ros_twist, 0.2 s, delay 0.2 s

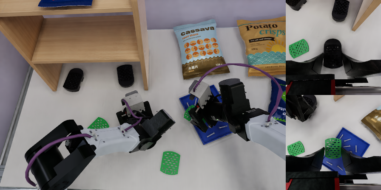R 318 -127 60, 41 63 -66, 83 -55 -1, 60. L 319 97 24, 77 35 -54, 41 -91 -2, 65. Camera -14 -12 852, 46 9 -88, 4 -100 -8

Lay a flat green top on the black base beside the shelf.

right_twist: {linear: {x: 0.000, y: 0.000, z: 0.000}, angular: {x: 0.00, y: 0.00, z: 0.00}}
right_gripper: {position: 0.019}
left_twist: {linear: {x: 0.001, y: -0.001, z: -0.016}, angular: {x: 0.01, y: -0.02, z: 0.01}}
left_gripper: {position: 0.024}
